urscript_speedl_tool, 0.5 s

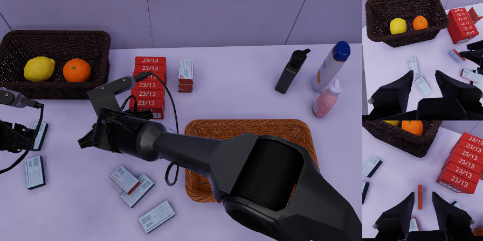R -153 612 309, -23 86 45, 89 0 45, 42. L -343 550 270, 15 86 49, 96 -1 -28, 54. Camera 685, 0 88 47, 100 0 0

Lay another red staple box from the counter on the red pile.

speedl(in_tool([-0.022, 0.000, 0.041, 0.00, 0.00, 0.00]), a=5) # right
rq_move(149) # right
speedl(in_tool([0.000, 0.000, 0.000, 0.00, 0.00, 0.00]), a=5) # left
rq_move(117) # left
